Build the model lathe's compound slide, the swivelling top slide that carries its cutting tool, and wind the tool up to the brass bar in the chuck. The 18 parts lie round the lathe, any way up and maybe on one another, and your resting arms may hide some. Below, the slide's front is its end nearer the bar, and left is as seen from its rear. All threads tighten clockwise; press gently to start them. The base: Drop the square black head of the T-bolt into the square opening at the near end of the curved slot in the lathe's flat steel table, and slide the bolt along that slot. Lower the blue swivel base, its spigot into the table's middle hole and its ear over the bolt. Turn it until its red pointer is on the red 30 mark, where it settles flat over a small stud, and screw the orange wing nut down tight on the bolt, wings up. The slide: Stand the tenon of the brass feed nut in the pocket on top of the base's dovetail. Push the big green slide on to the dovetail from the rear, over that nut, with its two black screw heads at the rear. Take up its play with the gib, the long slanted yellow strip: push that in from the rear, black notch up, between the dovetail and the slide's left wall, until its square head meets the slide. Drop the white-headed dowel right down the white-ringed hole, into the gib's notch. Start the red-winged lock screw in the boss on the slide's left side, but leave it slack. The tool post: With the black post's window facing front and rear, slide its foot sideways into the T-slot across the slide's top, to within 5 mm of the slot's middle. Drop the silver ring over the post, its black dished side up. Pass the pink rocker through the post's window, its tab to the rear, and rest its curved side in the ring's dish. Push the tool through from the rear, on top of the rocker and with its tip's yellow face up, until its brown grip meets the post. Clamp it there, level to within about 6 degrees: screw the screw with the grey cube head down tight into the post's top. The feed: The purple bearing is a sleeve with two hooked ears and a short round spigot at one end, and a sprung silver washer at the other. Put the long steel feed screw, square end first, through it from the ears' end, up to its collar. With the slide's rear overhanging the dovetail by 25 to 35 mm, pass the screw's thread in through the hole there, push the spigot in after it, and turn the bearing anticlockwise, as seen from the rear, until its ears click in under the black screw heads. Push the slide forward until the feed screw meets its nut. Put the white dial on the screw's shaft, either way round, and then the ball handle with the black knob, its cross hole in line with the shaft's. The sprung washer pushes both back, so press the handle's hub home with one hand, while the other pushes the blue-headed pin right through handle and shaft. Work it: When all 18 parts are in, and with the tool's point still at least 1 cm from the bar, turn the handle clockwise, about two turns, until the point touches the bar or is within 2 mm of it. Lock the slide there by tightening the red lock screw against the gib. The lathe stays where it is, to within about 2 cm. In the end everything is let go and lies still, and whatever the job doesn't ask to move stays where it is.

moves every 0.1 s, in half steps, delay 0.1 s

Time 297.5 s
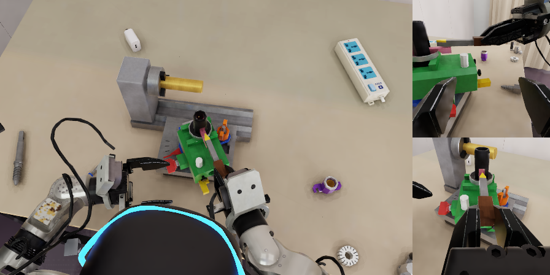C563 R505643304466531589593502536016e555639238 L485646298599501512512499401070e420643251

R494500518493500498490
R497502515493502498490
R499502515495502497490
R497500515
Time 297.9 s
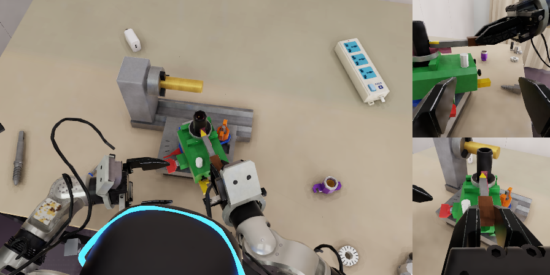C563 R504642307465534587593503536016e555639242 L485646298599501512512499401070e420643251

R499502513
R499502513
R497498513
R497500515
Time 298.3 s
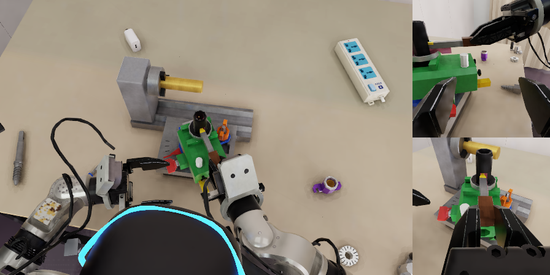C563 R503642309466535587593503536016e554639244 L485646298599501512512499401070e420643251

R497500515
R498500511
R497500505
hold
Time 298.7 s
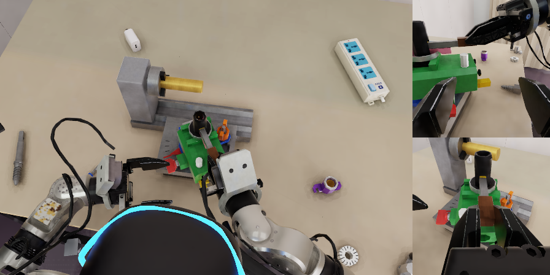C563 R503643310466535587593503535016e553639246 L485646298599501512512499401070e420643251

hold
hold
hold
hold
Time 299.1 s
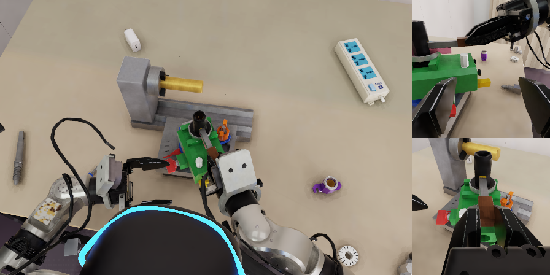C563 R503643310466535587593503535016e553639246 L485646298599501512512499401070e420643251

hold
hold
R496500511
R493500520501500498490
R492502527501502496490
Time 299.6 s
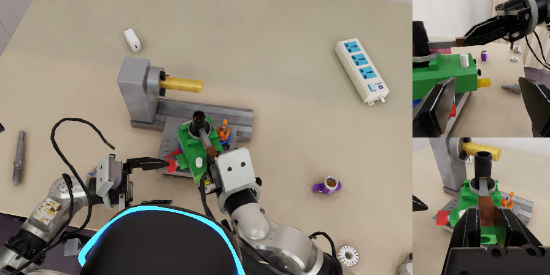C563 R502642311465535587593502536016e552639247 L485646298599501512512499401070e420643251

R492502527501504496490
R494502526501504496490
R496502526501504496490
R499500521501504496490
